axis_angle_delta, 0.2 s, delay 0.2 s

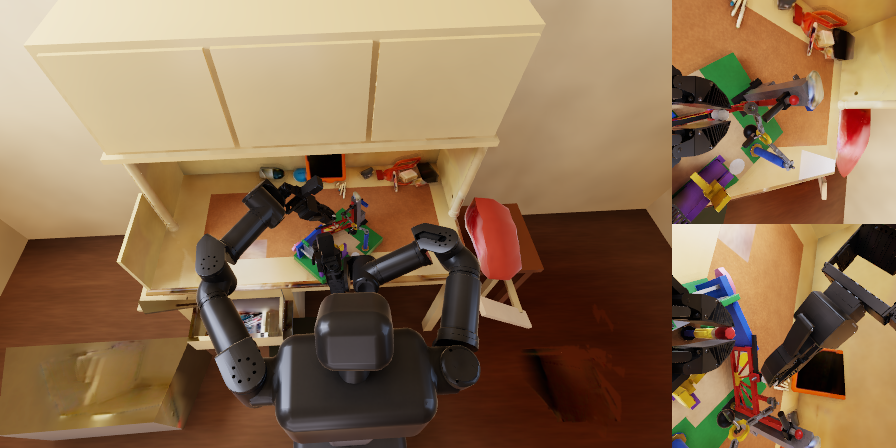R 495 73 143, 85 21 -49, 25 -97 0, 15. L 598 27 150, 6 -71 -70, -99 -11 2, 13. Camera -165 36 1249, 55 -2 -83, -5 -100 -1

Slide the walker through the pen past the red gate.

right position: 0.0 0.0 0.0; rotation: -0.06 -0.97 0.24 0.1; gripper: 0.0
left position: 0.0 0.0 0.0; gripper: 2.4
